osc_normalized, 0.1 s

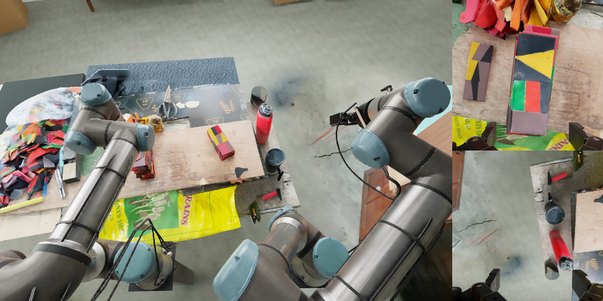R 371 -366 424, 46 0 -89, 1 100 1, 88. L 396 387 232, -1 0 -100, 31 -95 0, 87. Camera -83 24 1046, 50 -1 -86, -2 -100 0

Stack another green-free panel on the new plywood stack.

[0.000, 0.000, 0.000, 0.000, 0.000, 0.000, -1.00, 0.046, -0.173, -0.045, 0.001, -0.002, 0.027, -1.00]
